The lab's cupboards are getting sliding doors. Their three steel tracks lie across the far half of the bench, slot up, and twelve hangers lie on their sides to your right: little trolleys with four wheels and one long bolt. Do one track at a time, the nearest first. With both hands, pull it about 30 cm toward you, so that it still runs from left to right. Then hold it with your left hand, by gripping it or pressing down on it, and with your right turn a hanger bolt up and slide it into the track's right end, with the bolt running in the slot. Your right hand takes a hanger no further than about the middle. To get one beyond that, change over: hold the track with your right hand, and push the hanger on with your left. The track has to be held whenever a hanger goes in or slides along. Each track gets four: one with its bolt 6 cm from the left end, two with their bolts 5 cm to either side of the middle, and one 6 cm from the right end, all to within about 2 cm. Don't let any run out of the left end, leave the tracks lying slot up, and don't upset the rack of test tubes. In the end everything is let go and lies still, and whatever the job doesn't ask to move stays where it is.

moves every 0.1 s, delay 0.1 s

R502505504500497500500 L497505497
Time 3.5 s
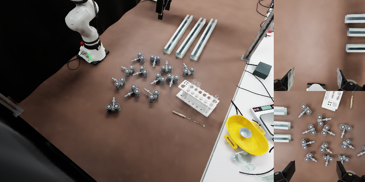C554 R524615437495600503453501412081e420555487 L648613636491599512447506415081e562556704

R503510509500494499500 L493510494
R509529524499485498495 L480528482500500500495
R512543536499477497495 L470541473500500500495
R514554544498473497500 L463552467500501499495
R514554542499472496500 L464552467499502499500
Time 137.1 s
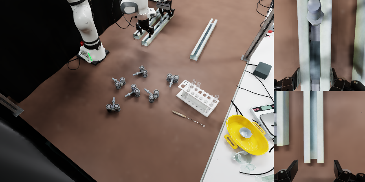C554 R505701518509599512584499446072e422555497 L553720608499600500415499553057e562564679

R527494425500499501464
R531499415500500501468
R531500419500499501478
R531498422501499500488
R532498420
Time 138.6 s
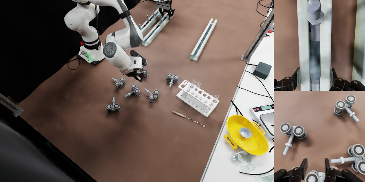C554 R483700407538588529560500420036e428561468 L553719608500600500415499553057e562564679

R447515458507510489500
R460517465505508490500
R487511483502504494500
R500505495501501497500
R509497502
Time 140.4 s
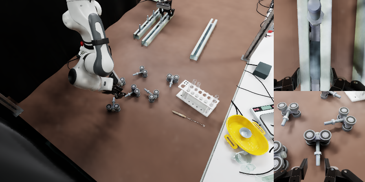C554 R466710393553580530549500413036e431569453 L553719608500600500415499553057e562564679

R511536504
R509531503500500500464
R505518500500500500464
R501502497499501499467
R500500499499500500477
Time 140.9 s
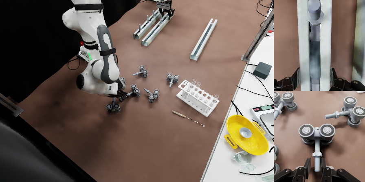C554 R468720395553580530549500413013e435573449 L553719608500600500415500553057e562564679

R500501501500500500488
R500501501500500500488
R500501500500500500488
hold
R501498500
R501495501
R504485502
R506476503
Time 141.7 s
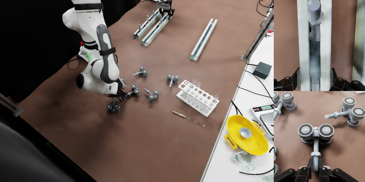C554 R469719395552580529549500413012e434571451 L553719608500600500415499553057e562564679

R507470503
R505472504
R504479504498500505490
R505483504495500510490
R508478505490500520490
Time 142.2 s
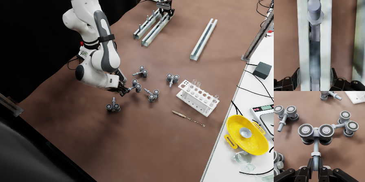C554 R472707396547584526549499413012e427564461 L553719608500600500415499553057e562564679

R509470507487500526490
R507460504488500522490
R502459504492501515490
R496469510494501513490
R501477523493500514490
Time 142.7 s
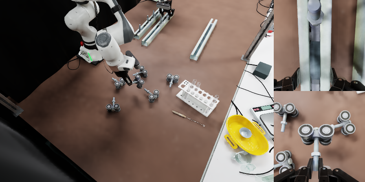C554 R474690399516598509549500413012e417556476 L553719608500600500415499553057e562564679

R508490543491500518490
R505496533491501515490
R504498539489501519490
R502497524492501513490
R507495543488500520490
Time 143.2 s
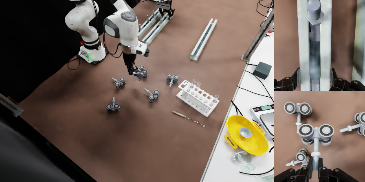C554 R477688419486599493549501413012e414555484 L553719608500600500415499553057e562564679

R507496555485501526490
R510496570481502534490
R518496570482504532490
R513496562487516529490
R514496564490526525490
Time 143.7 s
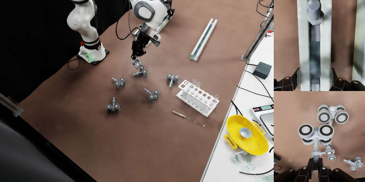C554 R480688453438574472541499409012e430558488 L553719608500600500415499553057e562564679

R516495569497532515490
R516495569499534506490
R513494570500536500490
R511495571500535501490
R512508569500533501490
